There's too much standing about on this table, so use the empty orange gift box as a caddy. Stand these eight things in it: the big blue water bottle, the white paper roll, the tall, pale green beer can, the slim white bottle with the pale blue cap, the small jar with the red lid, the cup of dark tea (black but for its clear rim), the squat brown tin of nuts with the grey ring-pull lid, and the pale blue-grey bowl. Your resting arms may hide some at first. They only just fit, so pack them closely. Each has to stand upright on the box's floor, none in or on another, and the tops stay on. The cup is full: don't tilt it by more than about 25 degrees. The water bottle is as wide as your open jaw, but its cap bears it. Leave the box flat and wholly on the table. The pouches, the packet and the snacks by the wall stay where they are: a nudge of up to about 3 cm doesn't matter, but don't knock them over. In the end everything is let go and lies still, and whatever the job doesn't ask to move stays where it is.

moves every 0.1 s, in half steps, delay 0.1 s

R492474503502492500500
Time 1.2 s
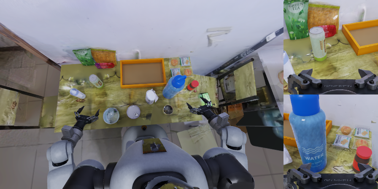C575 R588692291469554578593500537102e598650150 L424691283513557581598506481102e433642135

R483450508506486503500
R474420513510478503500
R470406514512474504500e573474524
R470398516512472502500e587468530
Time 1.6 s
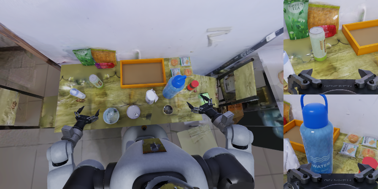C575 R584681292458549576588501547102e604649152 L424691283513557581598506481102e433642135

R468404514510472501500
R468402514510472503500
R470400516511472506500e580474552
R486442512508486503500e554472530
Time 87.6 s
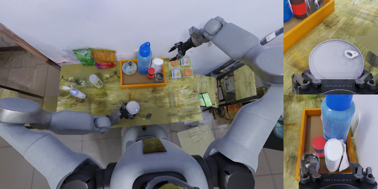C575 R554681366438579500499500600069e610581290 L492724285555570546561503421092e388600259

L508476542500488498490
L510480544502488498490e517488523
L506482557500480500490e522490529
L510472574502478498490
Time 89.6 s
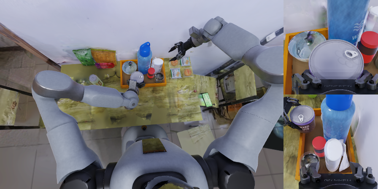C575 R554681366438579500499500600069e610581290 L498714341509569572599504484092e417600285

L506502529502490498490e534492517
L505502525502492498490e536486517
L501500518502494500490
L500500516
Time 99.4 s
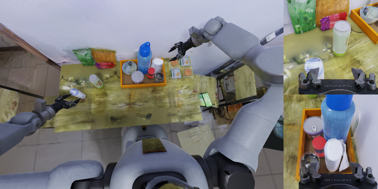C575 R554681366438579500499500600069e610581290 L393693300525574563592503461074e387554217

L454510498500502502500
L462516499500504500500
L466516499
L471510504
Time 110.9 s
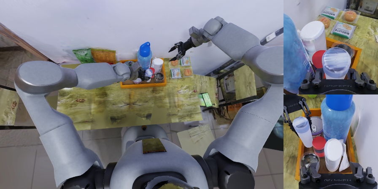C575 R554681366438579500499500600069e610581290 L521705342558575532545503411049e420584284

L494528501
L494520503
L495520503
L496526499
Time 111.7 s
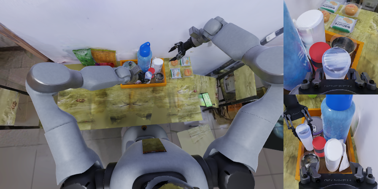C575 R554681366438579500499500600069e610581290 L521713341558575532545503411049e421589286

L496516499
L496514499
L494510501
L496506501
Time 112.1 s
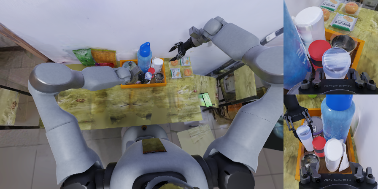C575 R554681366438579500499500600069e610581290 L521715341558575532545503411049e422591286

L496504501
L496504501
L496504501
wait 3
L498500500500502500514
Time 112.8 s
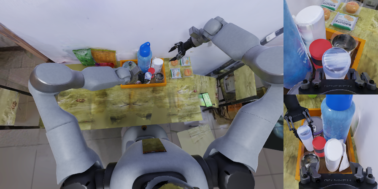C575 R554681366438579500499500600069e610581290 L520715342558575532545503411049e422591286

L498498500500502500514
L493492495498500500512
L489484492
L481474489
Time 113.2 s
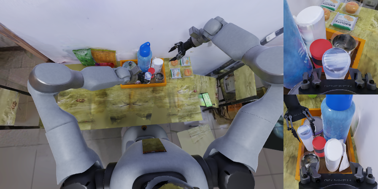C575 R554681366438579500499500600069e610581290 L520714342558575532545503411063e421590286

L478468485
L467456477
L459444472
L452434469
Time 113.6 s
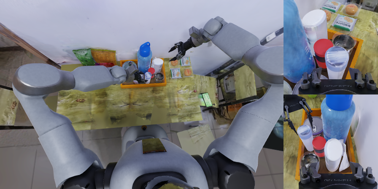C575 R554681366438579500499500600069e610581290 L514707339558575532546503411063e415584281

L450430465
L471458476
L496486487
L503502490
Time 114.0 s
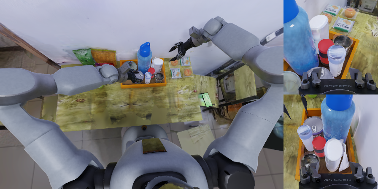C575 R554681366438579500499500600069e610581290 L506696336558575532546503411063e407576273

L501500494
L501500494
L501500496
hold
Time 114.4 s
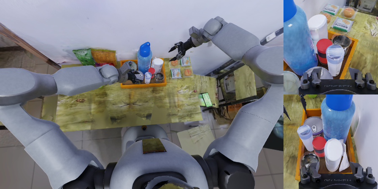C575 R554681366438579500499500600069e610581290 L506696335558575532545503411063e407576274

hold
hold
L470498498500498500523
L440496496500498500523
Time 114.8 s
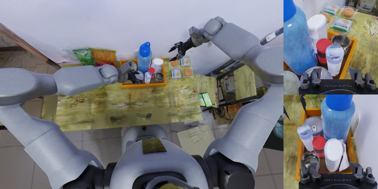C575 R554681366438579500499500600069e610581290 L505696334558575532545503411066e406576273

L450498497500498500517
L454494498500498500500
L444492496500498498500
L426494498500494500500
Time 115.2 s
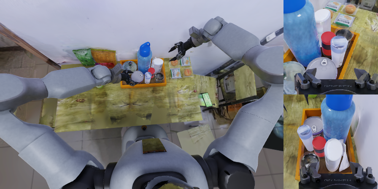C575 R554681366438579500499500600069e610581290 L495695334557575532546503411086e401575267

L426494496
L430492496500496500500
L428494498e458510452
L425494500502496498500e459512450
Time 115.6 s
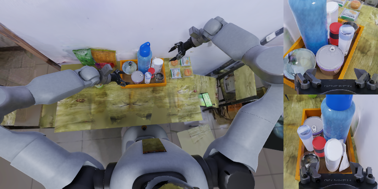C575 R554681366438579500499500600069e610581290 L480694332556576533548503412086e393575258

L425492502
L427492500500496500500
L425492502500494500500
L423492501
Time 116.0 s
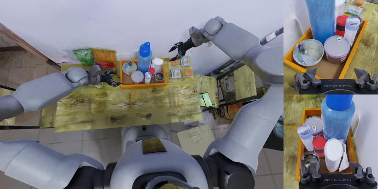C575 R554681366438579500499500600069e610581290 L466693332556575535550503413086e386576249

L423494501502494500500
L425492502
L425492500500496500500
L423490501
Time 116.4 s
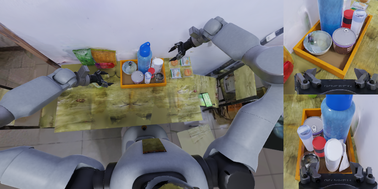C575 R554681366438579500499500600069e610581290 L451692331555575536552503415086e382577240

L423490503502494500500e478520457
L423492503502494500500e478522457
L425492502500494500500
L423492503502494500500
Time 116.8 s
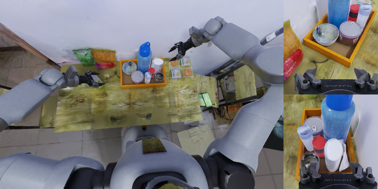C575 R554681366438579500499500600069e610581290 L436691330554575537554503416086e378581232

L421496501502494500500
L423498499500494500500
L451496503
L459502502
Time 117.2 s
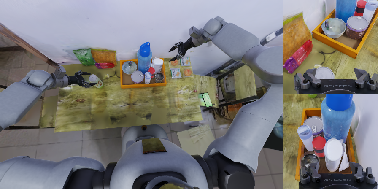C575 R554681366438579500499500600069e610581290 L422690330553575539557503418086e376583227

L460506498500498500500
L454512498500494500500
L462510499
L478506499
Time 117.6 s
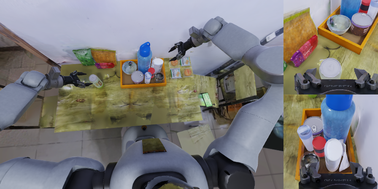C575 R554681366438579500499500600069e610581290 L415691330552575540559503419086e375584226

L482508499
L486512496
L486512498
L488510498
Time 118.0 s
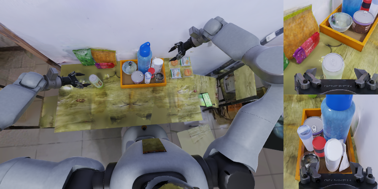C575 R554681366438579500499500600069e610581290 L412692329552575541559503419086e375585226

L488508498
L490508499
L490508501
L492506501
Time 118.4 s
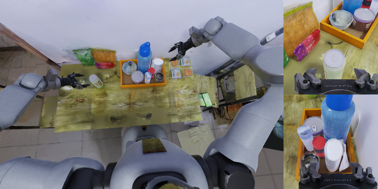C575 R554681366438579500499500600069e610581290 L410694329552575541559503419086e375585226

L496500501e497506494
Le497506492
hold
hold
